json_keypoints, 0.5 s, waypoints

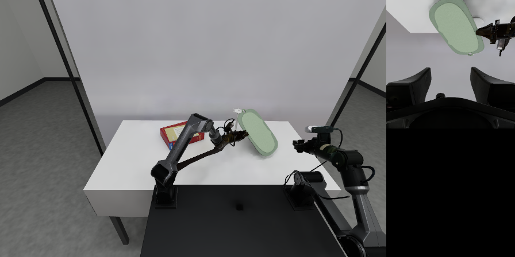R 109 -295 324, 89 4 -46, -4 100 1, 59. L 412 -148 138, 51 -85 -15, 43 40 -81, 5. Camera -506 172 833, 81 1 -58, 2 -100 0
{"right": {"points": [2.5, -300.2, 378.8, 110.5, -335.1, 323.2, 107.6, -255.9, 324.3]}, "left": {"points": [351.2, -46.2, 155.7, 417.7, -142.9, 127.8, 406.9, -152.9, 148.1]}}

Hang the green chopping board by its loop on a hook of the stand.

{"right": {"points": [2.5, -300.1, 378.7, 110.4, -335.1, 323.0, 107.5, -255.6, 324.2]}, "left": {"points": [350.1, -47.3, 143.2, 415.4, -145.3, 117.9, 406.7, -153.2, 134.1]}}
